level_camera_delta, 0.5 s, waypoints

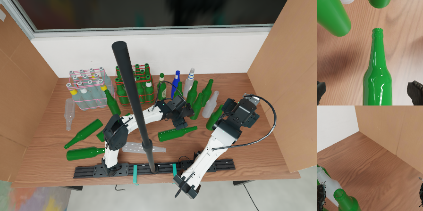R 372 604 383, 61 38 69, 75 -1 -66, 91. L 135 840 447, 51 84 18, 27 4 -96, 90. Camera 1008, -1 84 55, 100 1 0

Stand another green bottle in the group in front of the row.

R500499500500500500499 L485520473494497549501
